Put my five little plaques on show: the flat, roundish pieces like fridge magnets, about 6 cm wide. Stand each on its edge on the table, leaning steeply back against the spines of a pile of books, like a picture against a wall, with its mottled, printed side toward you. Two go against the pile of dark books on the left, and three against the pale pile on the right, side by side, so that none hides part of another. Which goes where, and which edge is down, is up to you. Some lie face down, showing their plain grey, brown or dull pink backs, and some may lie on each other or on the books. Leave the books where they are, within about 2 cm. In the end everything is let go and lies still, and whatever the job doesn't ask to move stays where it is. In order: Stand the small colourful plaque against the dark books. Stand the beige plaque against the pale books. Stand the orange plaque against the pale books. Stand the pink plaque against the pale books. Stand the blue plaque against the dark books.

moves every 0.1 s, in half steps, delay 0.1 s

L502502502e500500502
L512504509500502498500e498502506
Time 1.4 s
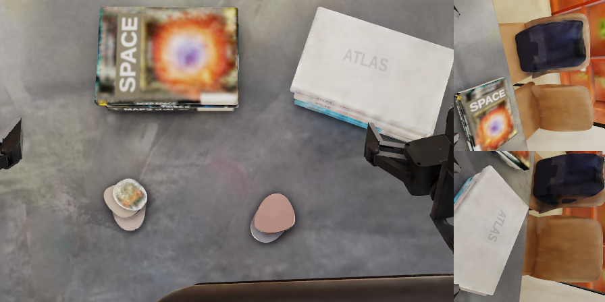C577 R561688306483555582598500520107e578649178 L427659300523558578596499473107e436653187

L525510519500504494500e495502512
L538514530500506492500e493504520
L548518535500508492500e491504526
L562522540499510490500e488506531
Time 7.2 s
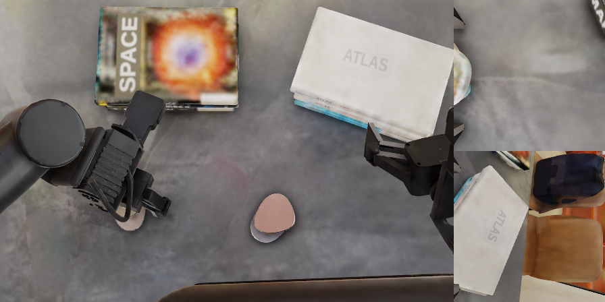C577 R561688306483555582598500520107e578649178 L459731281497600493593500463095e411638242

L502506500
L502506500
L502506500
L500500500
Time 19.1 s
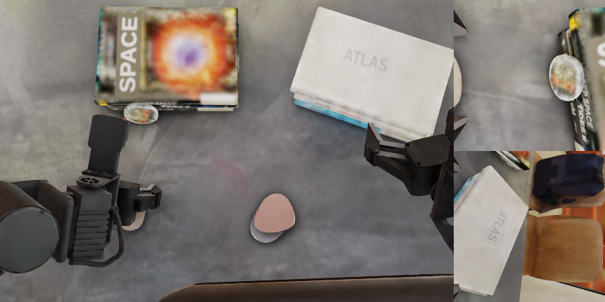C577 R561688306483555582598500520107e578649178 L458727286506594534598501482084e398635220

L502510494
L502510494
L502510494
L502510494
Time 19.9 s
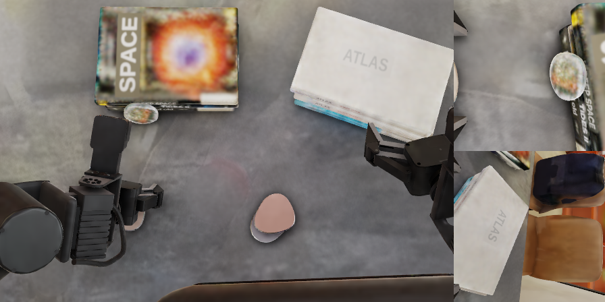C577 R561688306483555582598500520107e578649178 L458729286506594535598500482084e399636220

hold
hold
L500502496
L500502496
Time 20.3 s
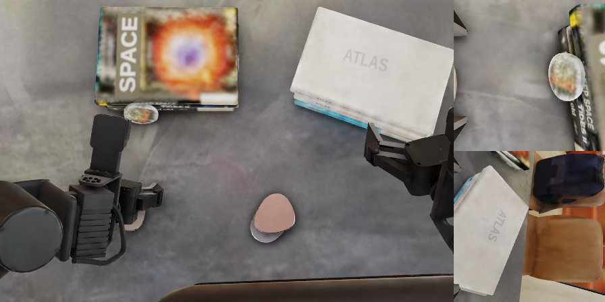C577 R561688306483555582598500520107e578649178 L458729287506594535598500483084e399636220

L499490486
L499476478496500500500
L497482484496500500470
L496492500500500500470
L498500502502500500478
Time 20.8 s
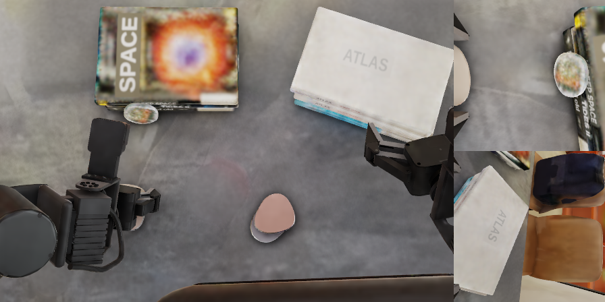C577 R561688306483555582598500520107e578649178 L458726284506594533598499483071e397634219

L500500500500500500488
L498500498500500500488
L498500500500500500488
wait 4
R486500491504498500500 L502474500
R471502482508496502500 L502448500
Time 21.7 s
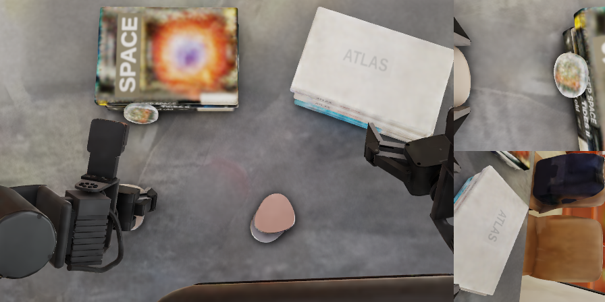C577 R560687306483555582598500520107e579648177 L458725284506594533598499483066e397634219

R452508465510492503495e534474468 L520440505491508485490
R442510457512490503495e546470467 L536448506482516473490
R435514450512486503492 L539452518480520467490
R433514450512488505495 L541458518478520465490
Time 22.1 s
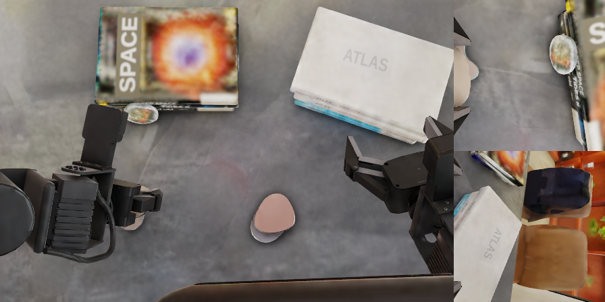C577 R551687301478546586597500525102e583644172 L464716282522595522596483476066e394630223

R435512452512490505493e529480484 L543460518476520467490
R435512452512488505495e534484494 L547458521478520465490
R435510454512486503493 L549458521478522463490
R435510454512488503495 L547462515476522465490
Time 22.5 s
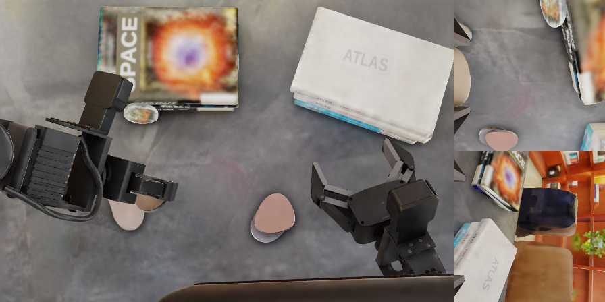C577 R538688293470536588595500532095e587641168 L473708283548588499583454468066e397629233

R435508454514490505493 L551462515476520465490
R435510454514490505495e510502507 L551462515476520465490
R435510454512490505493e511504513 L551462513476522465490
R434508456514486503500 L551460513476522465490
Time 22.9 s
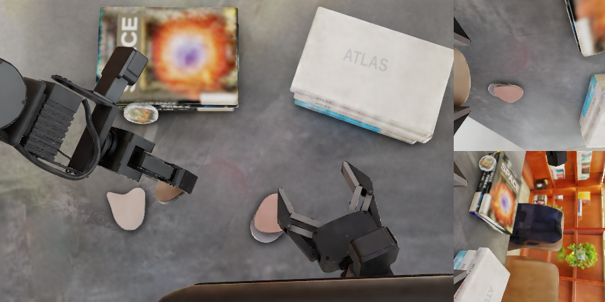C577 R525689284463526589592499539087e587640168 L483701284568569475561428468066e404629245

R434506458514488503494 L553460511476522465490e554476579
R436506458514490505500 L552462509476524467490e560472580
R434504460514490505493 L546466509476524469490
R436508460514488503495e494520528 L550464509476524467490
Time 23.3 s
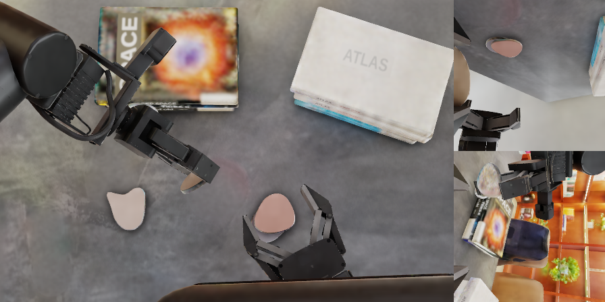C577 R512689275455515588589496546080e586642170 L493692285578541452534409476066e415627259

R449504487510492503500e498524534 L546474503480520471490
R459504510506494502500 L542480494485516477490
R473500524 L531494482493510490490
R481502523 L524506471
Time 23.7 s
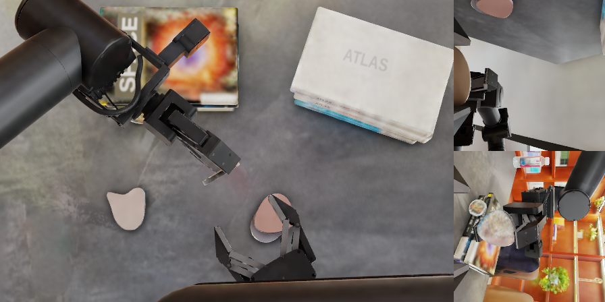C577 R503690273451509587587495550077e584646175 L501687284577519439513402486067e428626267

R491500514e505510520 L513506479
R496500506e509506515 L505502490
hold
hold
